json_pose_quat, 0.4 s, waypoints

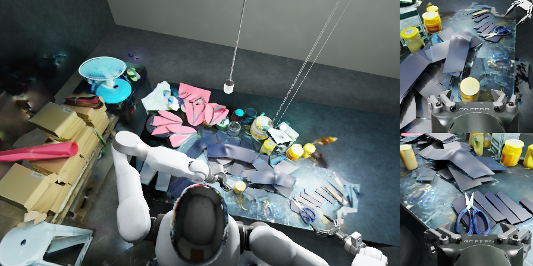R 183 -661 66, 65 42 -63, 54 -84 0, 101. L 316 -166 188, 13 -66 -74, -98 -19 0, 81. Camera -81 1 1346, 52 4 -86, 9 -100 1
{"right": {"position": [0.183, -0.661, 0.066], "rotation": [0.121, -0.868, -0.254, -0.410], "gripper": 0.101}, "left": {"position": [0.316, -0.166, 0.188], "rotation": [0.229, 0.718, -0.594, 0.281], "gripper": 0.081}}

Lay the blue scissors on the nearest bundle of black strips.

{"right": {"position": [0.171, -0.667, 0.092], "rotation": [0.115, -0.873, -0.248, -0.405], "gripper": 0.102}, "left": {"gripper": 0.082}}
